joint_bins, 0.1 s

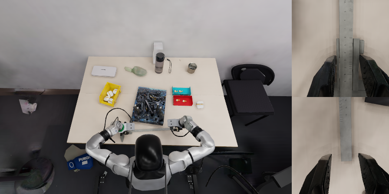R joints -63 -85 65 -9 29 20 59, 239 -193 37, -1 35 -94, 100 -4 -3, 34. L joints -71 75 -75 -16 -33 32 -48, 241 132 13, 0 -37 -93, -100 1 0, 29. Camera -29 12 1076, 45 -2 -89, -6 -100 -1

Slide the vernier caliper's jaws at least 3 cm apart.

128 128 128 129 128 127 127 106 128 128 128 128 128 128 128 0
